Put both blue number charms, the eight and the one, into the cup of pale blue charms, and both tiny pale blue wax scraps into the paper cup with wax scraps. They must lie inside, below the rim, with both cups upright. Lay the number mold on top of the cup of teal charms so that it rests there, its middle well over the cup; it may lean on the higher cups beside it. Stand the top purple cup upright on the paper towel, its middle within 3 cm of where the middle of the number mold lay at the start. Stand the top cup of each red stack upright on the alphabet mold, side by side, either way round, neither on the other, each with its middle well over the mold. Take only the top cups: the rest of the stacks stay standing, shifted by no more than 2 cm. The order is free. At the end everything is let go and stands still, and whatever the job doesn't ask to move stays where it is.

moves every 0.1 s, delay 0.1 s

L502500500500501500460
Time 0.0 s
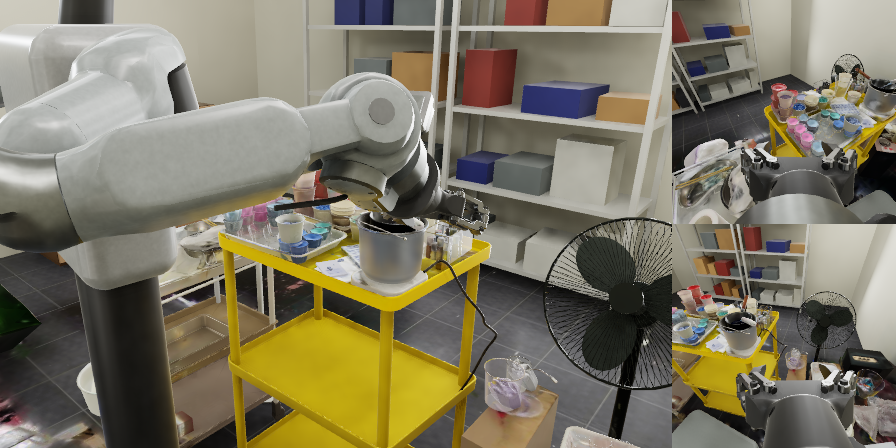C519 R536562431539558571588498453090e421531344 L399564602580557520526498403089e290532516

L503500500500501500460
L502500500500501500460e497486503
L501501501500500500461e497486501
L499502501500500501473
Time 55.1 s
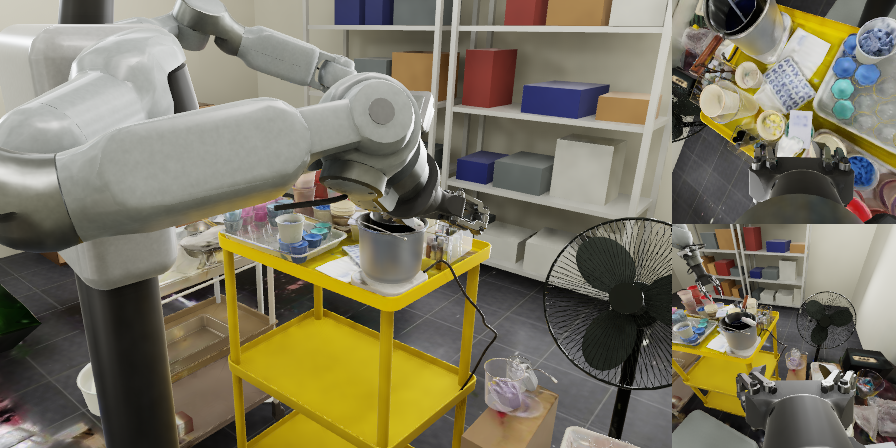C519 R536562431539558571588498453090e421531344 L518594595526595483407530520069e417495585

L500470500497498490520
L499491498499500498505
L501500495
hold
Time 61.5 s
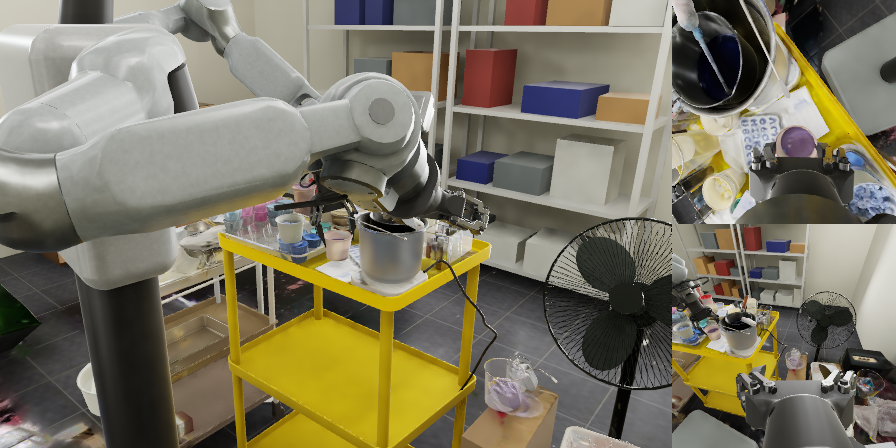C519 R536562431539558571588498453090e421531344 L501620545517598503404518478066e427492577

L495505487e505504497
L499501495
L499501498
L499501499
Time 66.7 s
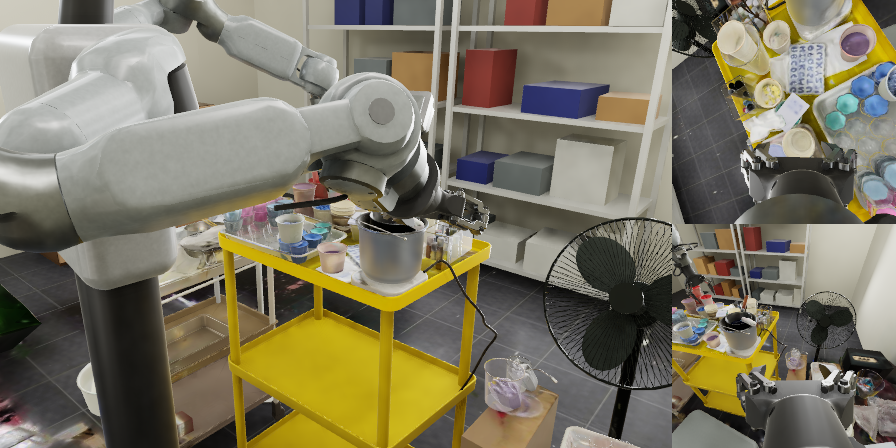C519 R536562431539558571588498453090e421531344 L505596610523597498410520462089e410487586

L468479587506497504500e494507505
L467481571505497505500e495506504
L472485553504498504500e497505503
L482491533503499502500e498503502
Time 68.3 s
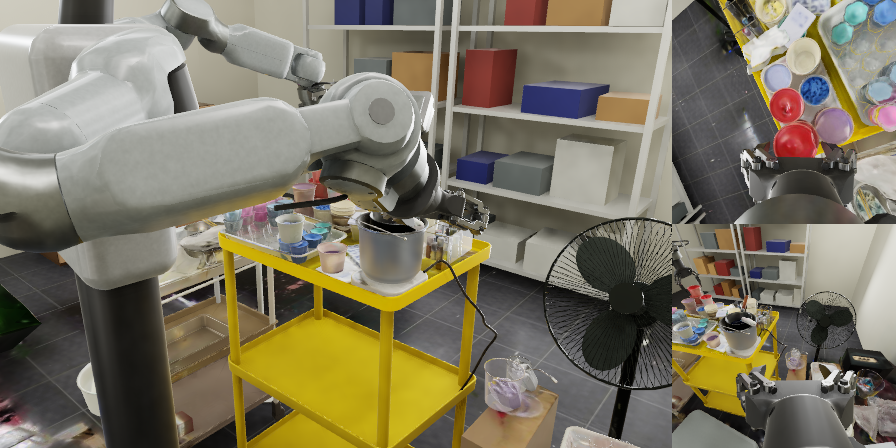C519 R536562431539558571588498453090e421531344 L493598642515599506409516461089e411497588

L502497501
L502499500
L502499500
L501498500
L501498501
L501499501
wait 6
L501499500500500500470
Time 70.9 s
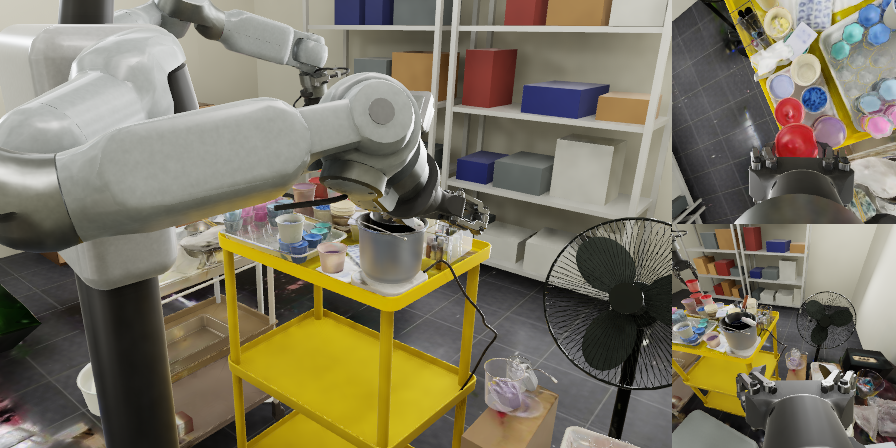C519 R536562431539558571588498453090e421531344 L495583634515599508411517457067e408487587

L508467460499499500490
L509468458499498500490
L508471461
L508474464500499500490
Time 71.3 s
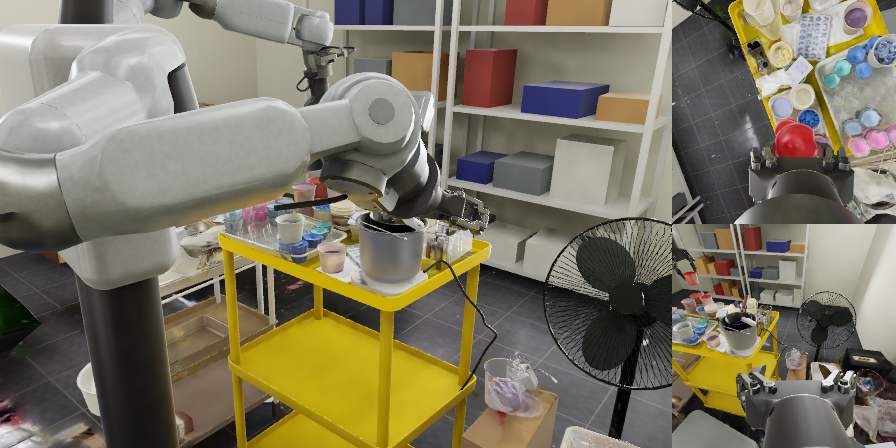C519 R536562431539558571588498453090e421531344 L498571619514599508412516455067e406478584

L504485479
L502495491
hold
hold
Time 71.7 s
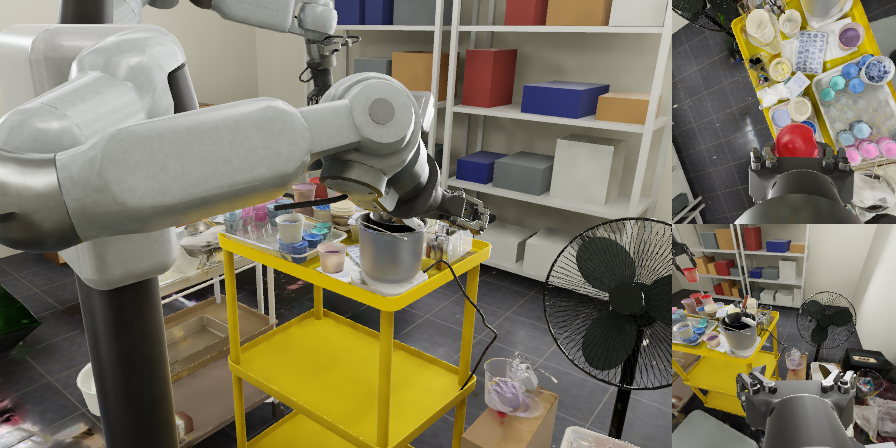C519 R536562431539558571588498453090e421531344 L499567613514599508413516454067e408476582

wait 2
L510511490e510505498
L534541462e533518494
L557579422500503500490e558536486
L561604387499506500490e571552478
L531567423499504501490e542535485
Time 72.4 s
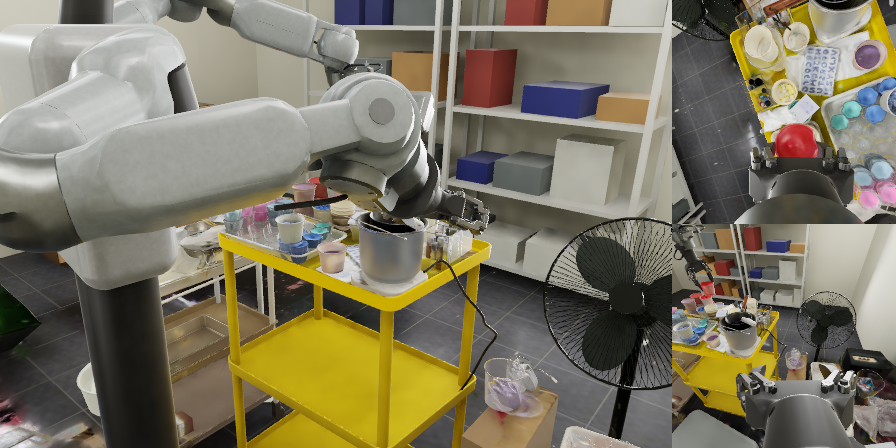C519 R536562431539558571588498453090e421531344 L519593587516598509413519455067e422485577

L519562421498504501490e537537482
L523564416500502499490e539544476
L510561408497505502490e535541476
L502525461e513517490
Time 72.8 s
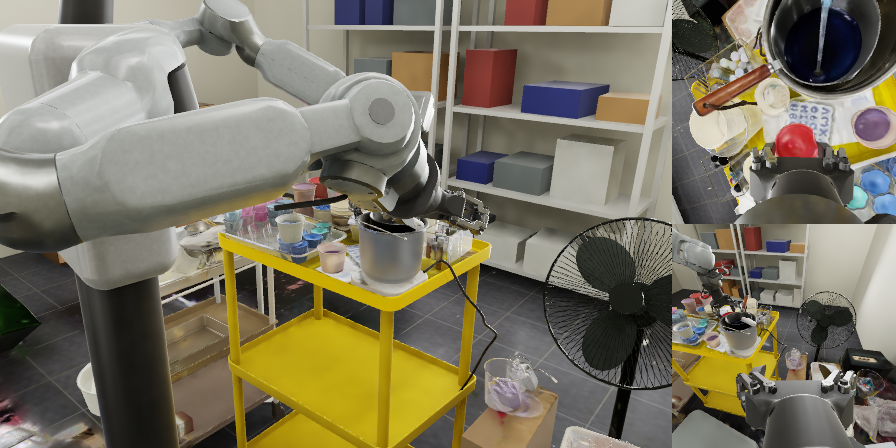C519 R536562431539558571588498453090e421531344 L525618553515599506410516460067e437499570

L502503498
hold
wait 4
L501502500
L500503500
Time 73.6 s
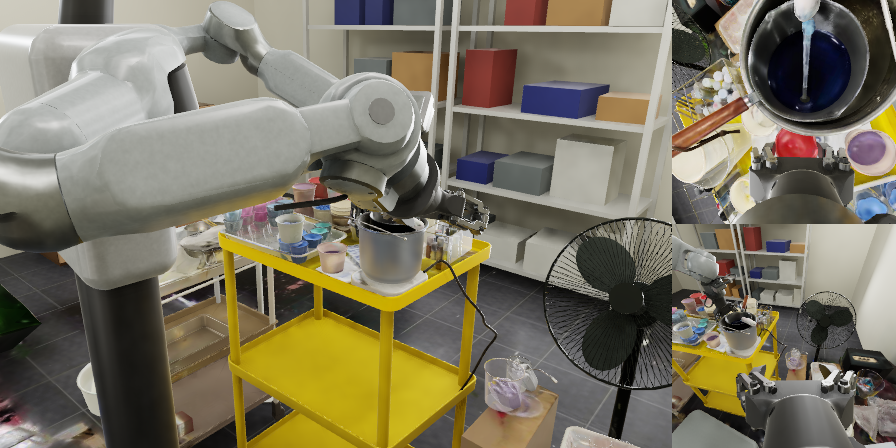C519 R536562431539558571588498453090e421531344 L525619553516598507410517459067e440502568

L500504499
L499504498
L500504499
L500504499
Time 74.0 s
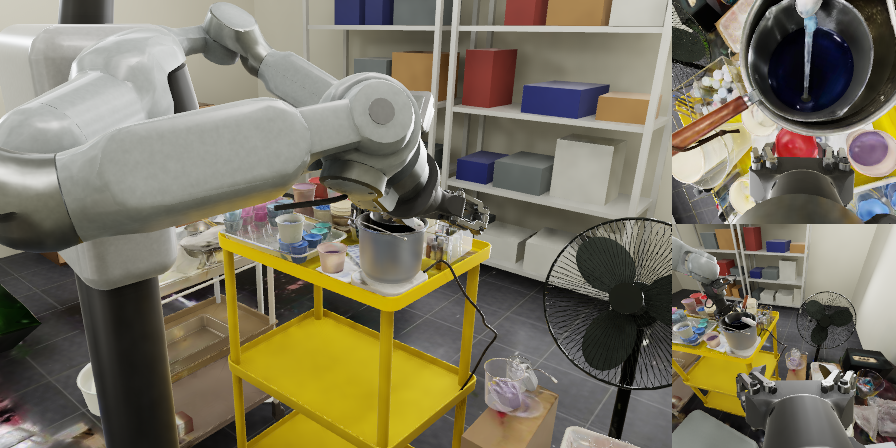C519 R536562431539558571588498453090e421531344 L525620553516598507410517459067e440503568

L500505499
L500505498
L500500500
hold
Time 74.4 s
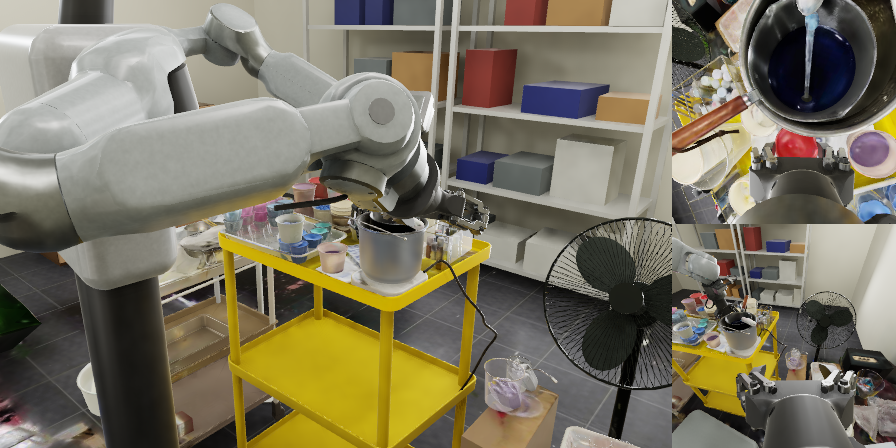C519 R536562431539558571588498453090e421531344 L526620553516598507410517459067e440503568

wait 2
L500501499500500500523
L500500499500500500523
L500500500500500500518
L500500500500500500505
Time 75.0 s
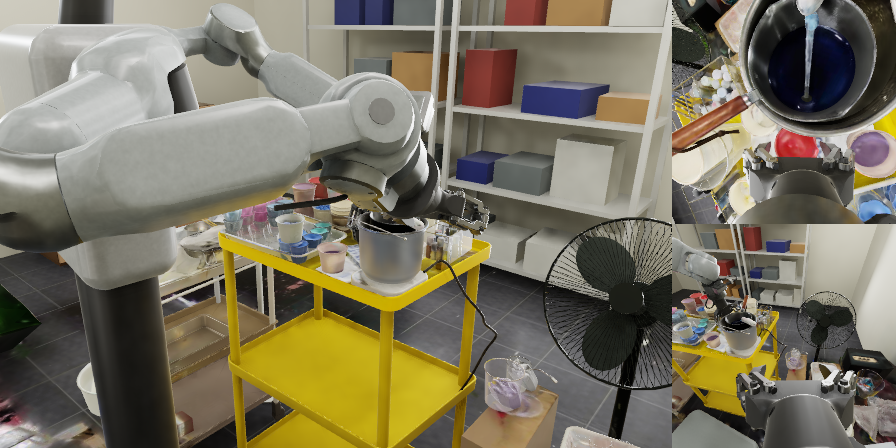C519 R536562431539558571588498453090e421531344 L526620553516598507410517459089e440503568

hold
hold
L496491502499502499500e493491506
L486469505496508498500e477471518
L476451505494512496500e462456525
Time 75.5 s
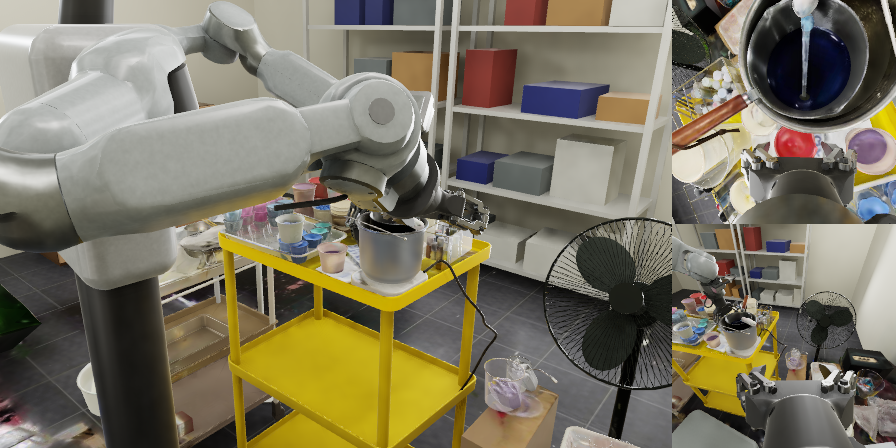C519 R536562431539558571588498453090e421531344 L523615553518598503409517463089e436499570

L478457501495510496500e466463519
L486482496498505499500e484483508
L494498495
L498501498
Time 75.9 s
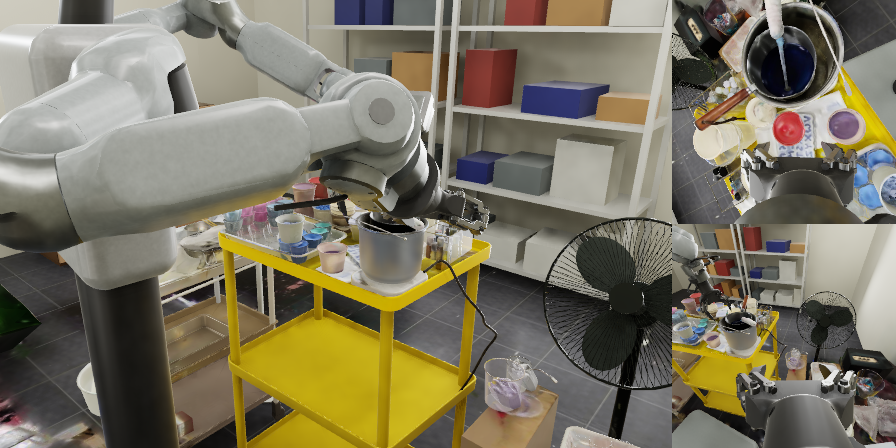C519 R536562431539558571588498453090e421531344 L518604554521598497406519470089e428489576

hold
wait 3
L500501510500498500500e499502501
L502500538500493501500e495505505
L502498574501487501500e491509510
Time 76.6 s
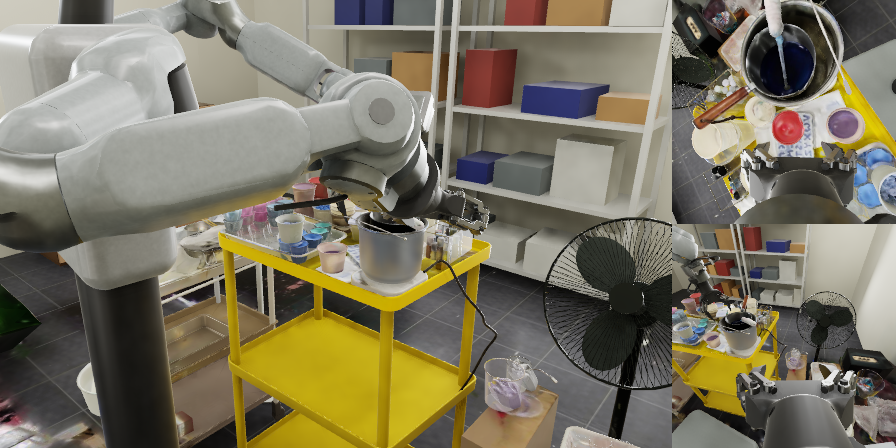C519 R536562431539558571588498453090e421531344 L518604559520598497407518467089e426490577

L498496606503481501500e487512513
L486495622503479502500e485514514
L473493625503478502500e484514514
L464491615504480502500e485513513
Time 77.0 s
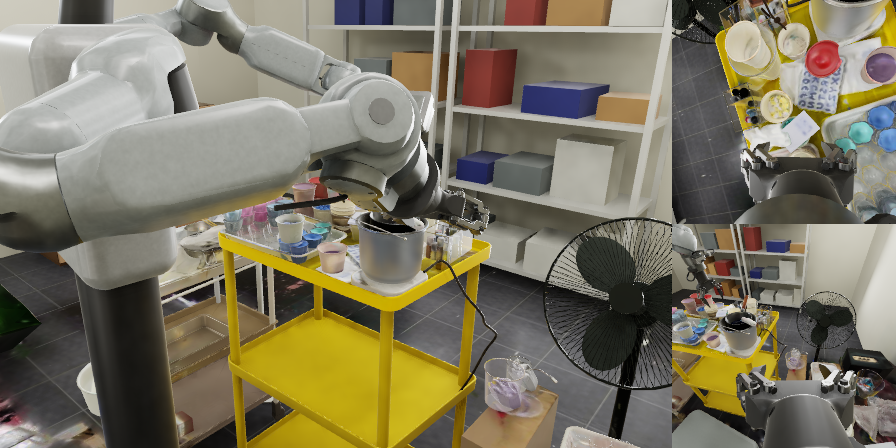C519 R536562431539558571588498453090e421531344 L513602605516599506419517444089e422494582

L464491591503484502500e488510510
L475494556502490501500e493507506
L490498523501496500500e497503502
L498501504
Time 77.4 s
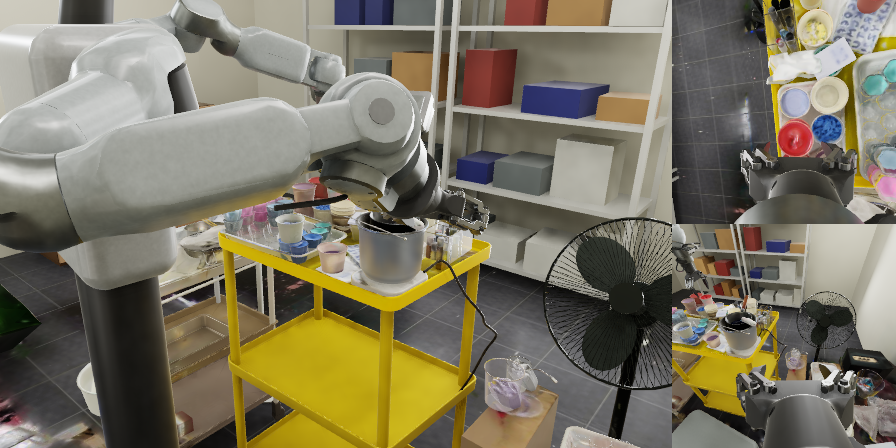C519 R536562431539558571588498453090e421531344 L503599630513598512428517432089e418497585

L500502499
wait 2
L502512500e505508499
L505531501e511522497
L504537500e512526497
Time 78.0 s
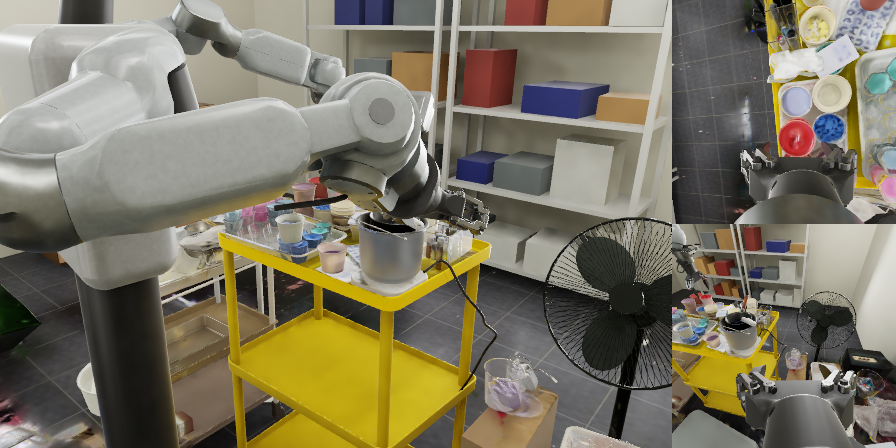C519 R536562431539558571588498453090e421531344 L504607630513599511428517433089e419501584

L502521500e507515498
L501504502
L501498502
hold
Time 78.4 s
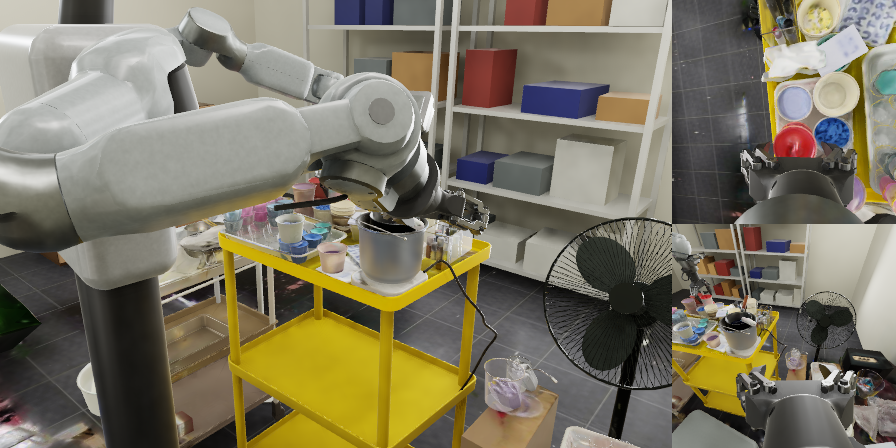C519 R536562431539558571588498453090e421531344 L504610630513599511428517432089e421505584

hold
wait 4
L501500500500500500470
L501500500500500500470
L500500500500500500480
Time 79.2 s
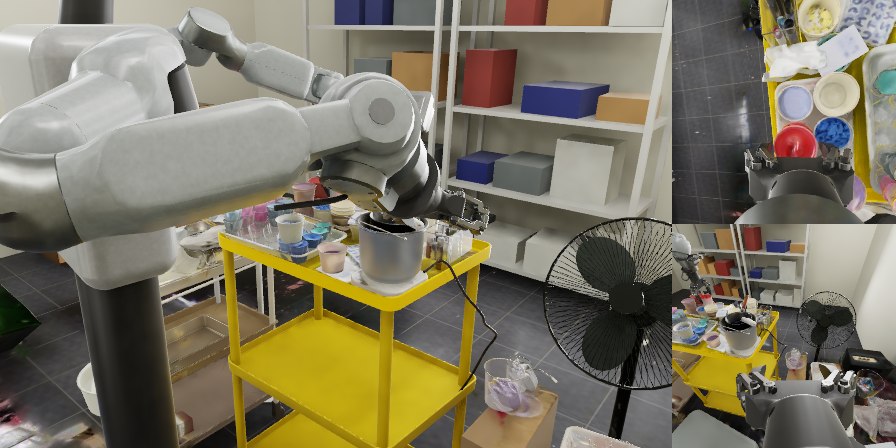C519 R536562431539558571588498453090e421531344 L504610630513599511428517432067e421505584

L500500500500500500494
L500500500500500500494
L500500500500500500494
L500500500500500500504
hold
L500491498500502500500
L500481496500505500500
L499465484501510500500
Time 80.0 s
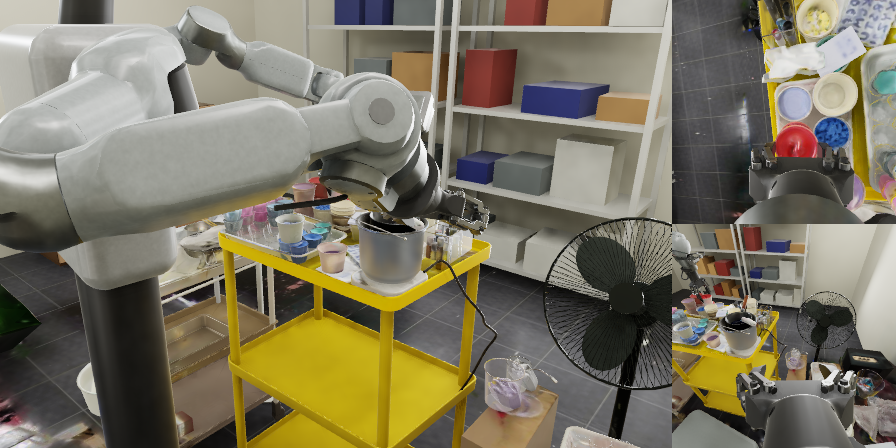C519 R536562431539558571588498453090e421531344 L504607630514599510426517435066e419501584

L498456472501513500500
L499459463500514500500
L497467461500513501500
L497484476500507501500
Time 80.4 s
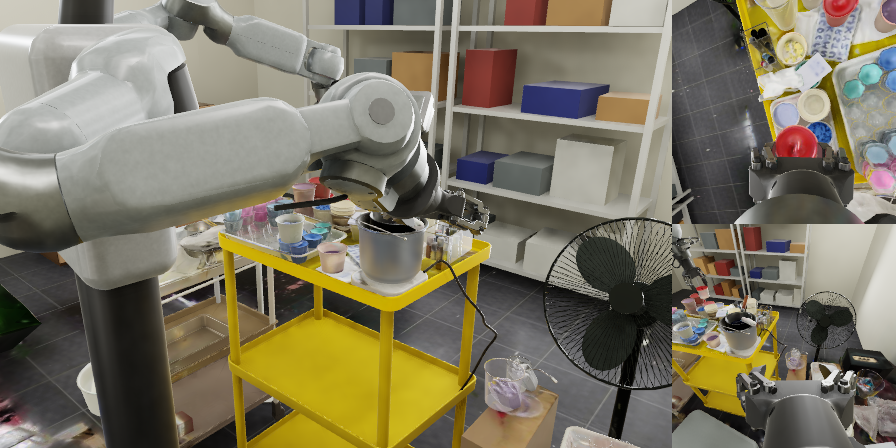C519 R536562431539558571588498453090e421531344 L503591617515598509416517449066e413489585

L499495492
hold
hold
hold
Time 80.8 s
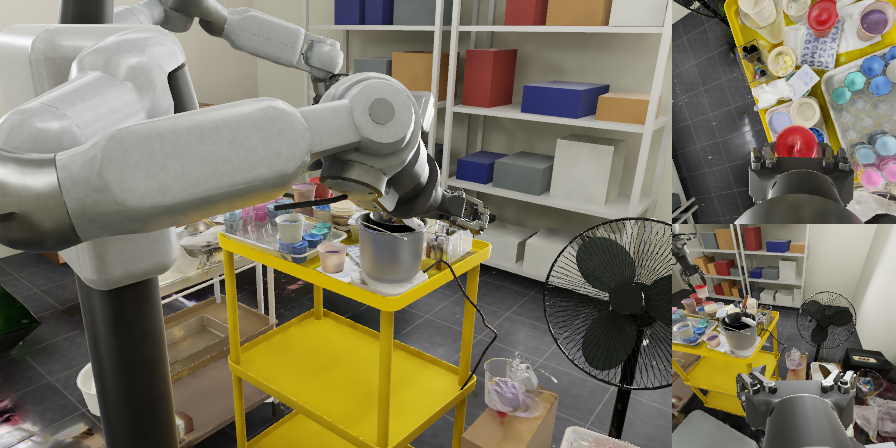C519 R536562431539558571588498453090e421531344 L503589615515598509415517451066e415487583

hold
L520516458501512500500e516503493
L549545373500533501500e545510477
L537539386498528502500e539509480
L516533402496522502500e529509483
L507514462500509499500e511504493
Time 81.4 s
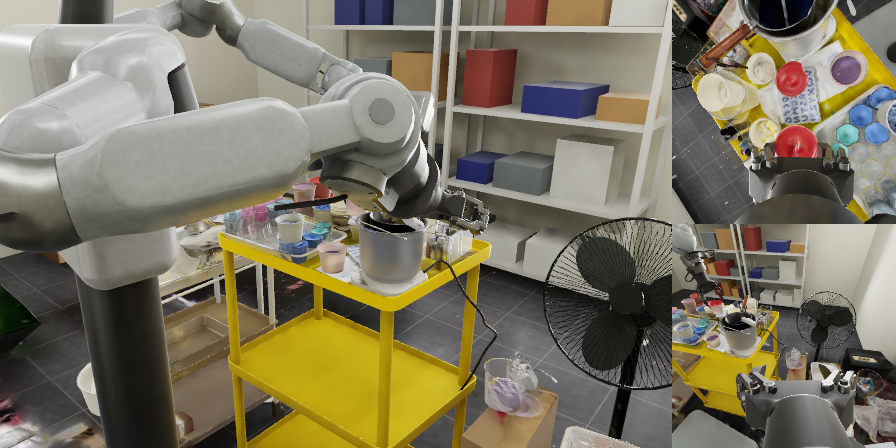C519 R536562431539558571588498453090e421531344 L517602579518598504403518482066e424489578

L502509471499506501500
hold
hold
hold
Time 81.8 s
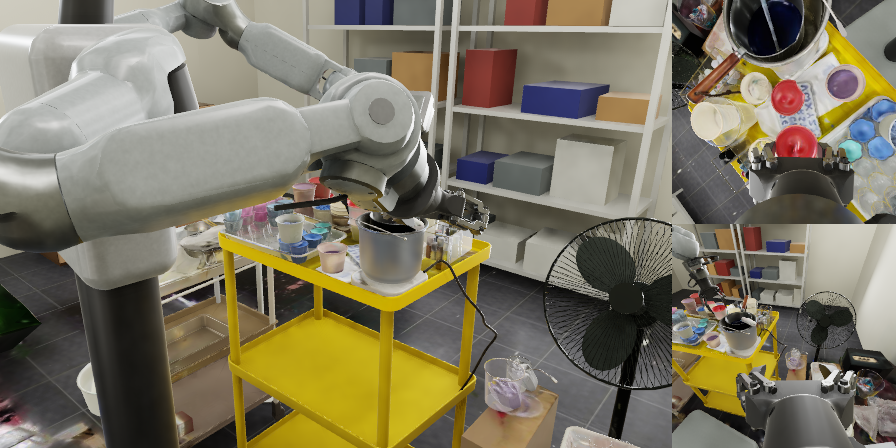C519 R536562431539558571588498453090e421531344 L517604571517599502402517487066e427491577

hold
L500515499e504509500
L500543496499499500500e510526500
L497552493e511531500
L495530495e506518499
L500506499
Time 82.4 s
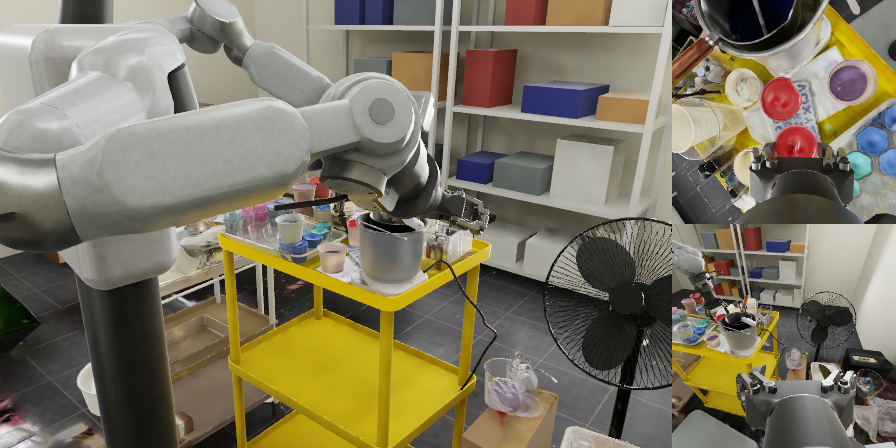C519 R536562431539558571588498453090e421531344 L516619569517599501402517486066e429498577

L502499501
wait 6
L501501499
L501503499
L500504499
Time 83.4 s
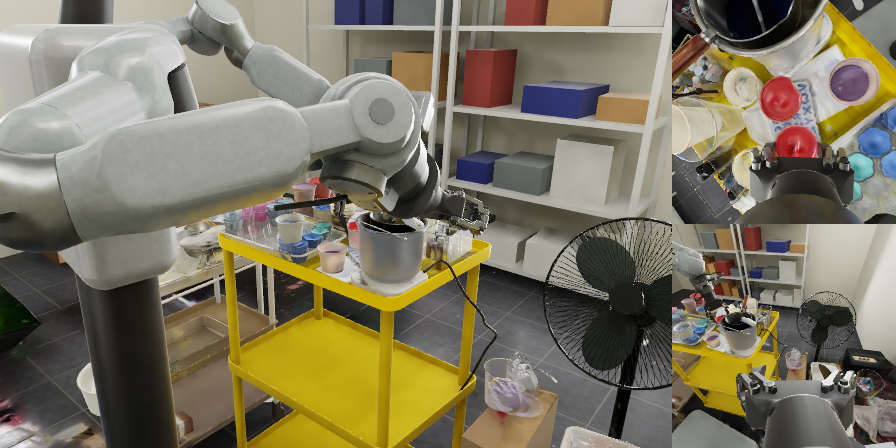C519 R536562431539558571588498453090e421531344 L517619569517598502402517486066e430499577

L499504500
L499504500e497511505
L499505500e496513505
L498506498
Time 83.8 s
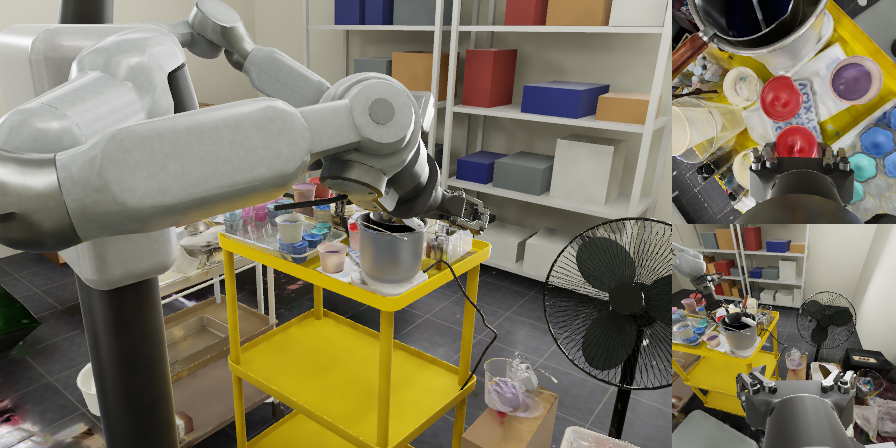C519 R536562431539558571588498453090e421531344 L517620569517598502402517486066e429500577

L499505499
L500500500
hold
hold
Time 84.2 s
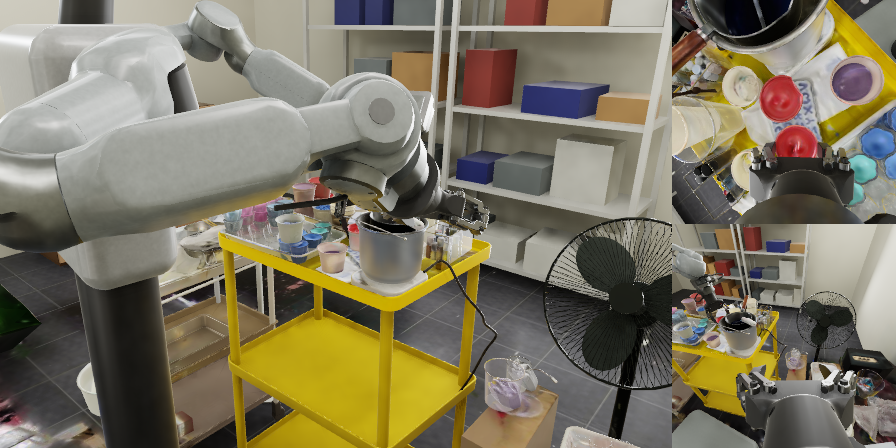C519 R536562431539558571588498453090e421531344 L517620570517598502403517486066e429502578

hold
L500501499500500500524
L500500499500500500524
L499500499500500500517
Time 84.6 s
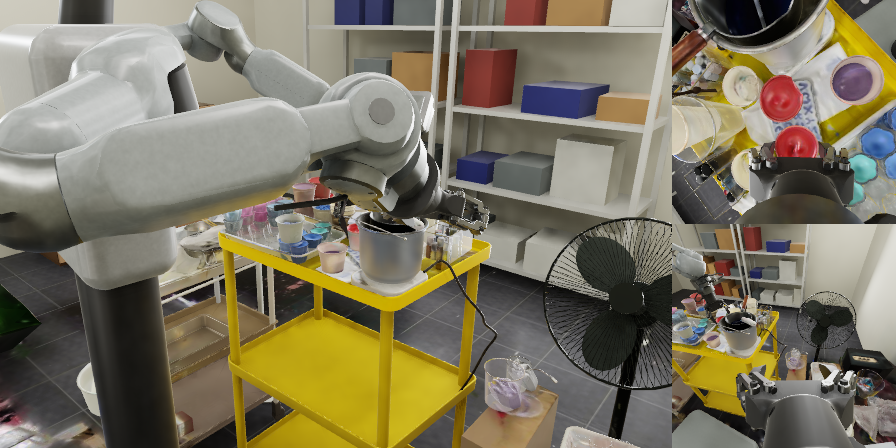C519 R536562431539558571588498453090e421531344 L518620570517598502403517486086e429502578

hold
hold
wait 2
L496479503e493486503
L486434506e475455507
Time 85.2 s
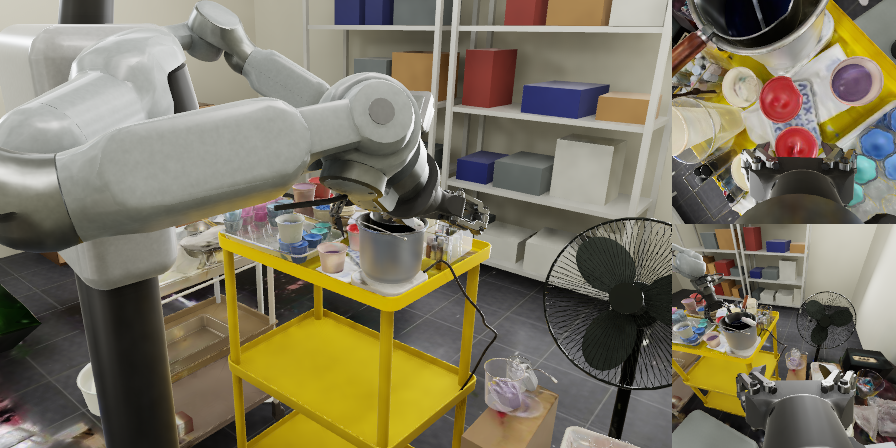C519 R536562431539558571588498453090e421531344 L516618569517599502402517486089e426497579

L477399504e459433507
L479414499e462444503
L488463495e482475500
L494496496
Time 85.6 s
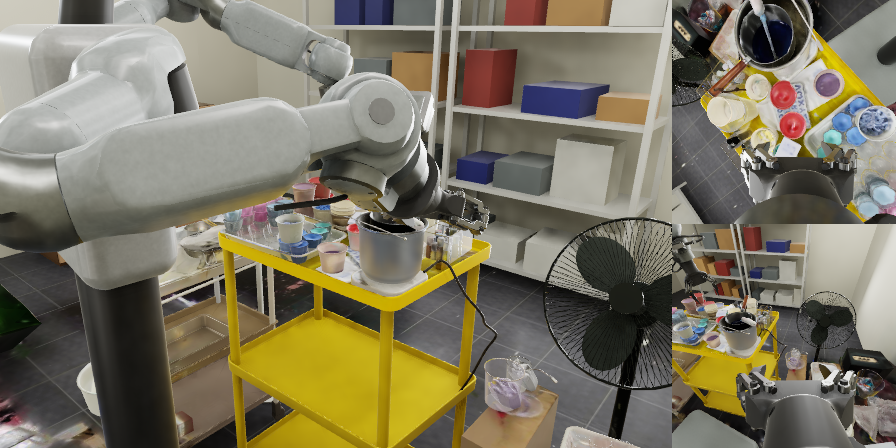C519 R536562431539558571588498453090e421531344 L510587571518598502403518486089e416481580

L497502498
L498501499
hold
hold
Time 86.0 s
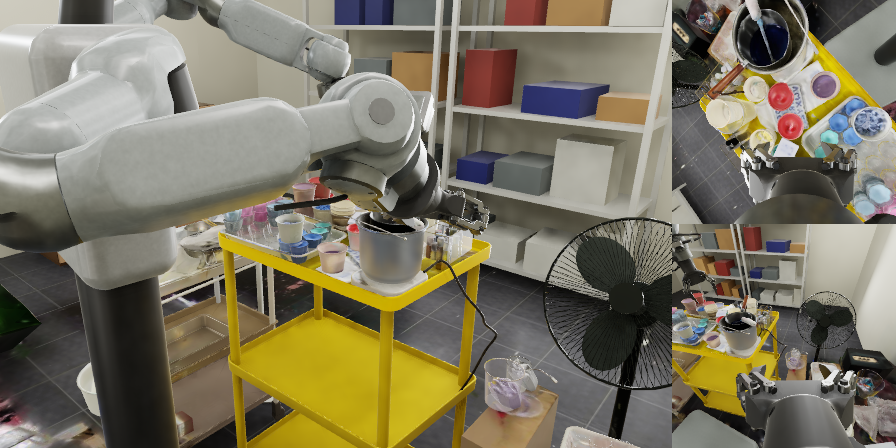C519 R536562431539558571588498453090e421531344 L509587570518598502403518486089e415480580

hold
hold
hold
hold
